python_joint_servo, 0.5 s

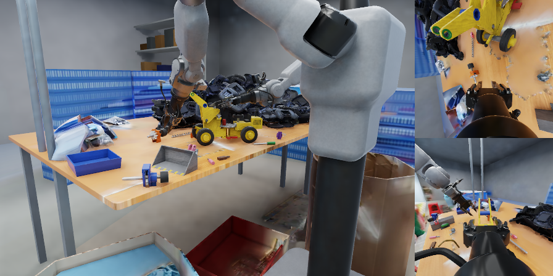R joints 47 36 -110 109 87 23 -3, 539 -24 161, 55 80 -23, 83 -56 0, 73. L joints 112 59 -57 -104 -54 23 6, 604 186 84, 58 -9 -81, -80 14 -59, 34. Camera -249 853 295, 67 -71 -23, -73 -68 0
right.servo_j([0.817, 0.636, -1.914, 1.907, 1.515, 0.407, -0.046])
right.gripper.move(0.073)
left.servo_j([1.960, 1.028, -0.994, -1.817, -0.939, 0.406, 0.112])
left.gripper.move(0.034)

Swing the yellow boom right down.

right.servo_j([0.810, 0.646, -1.910, 1.898, 1.520, 0.409, -0.044])
right.gripper.move(0.074)
left.servo_j([1.945, 1.052, -0.962, -1.816, -0.967, 0.381, 0.094])
